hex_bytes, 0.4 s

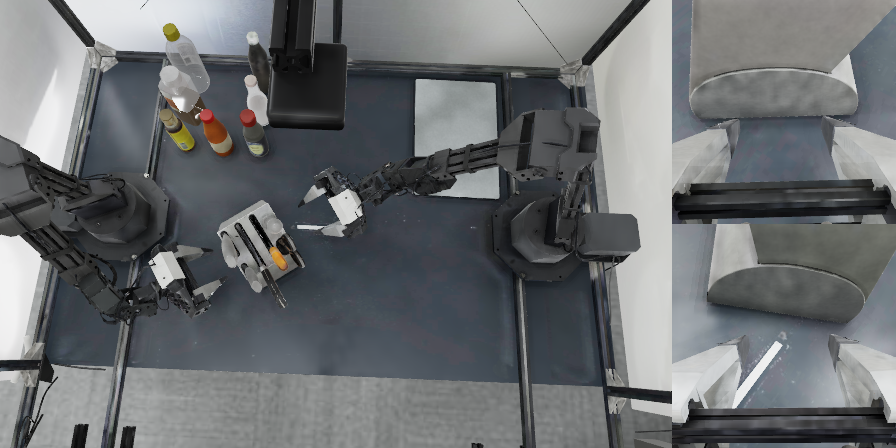R -55 962 276, -80 55 -24, -49 -37 79, 61. L -255 964 169, 71 53 46, 53 1 -85, 61. Camera 1037, 0 96 26, 100 0 0

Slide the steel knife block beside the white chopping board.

7F480780D8028007EB01E800800800800800800011
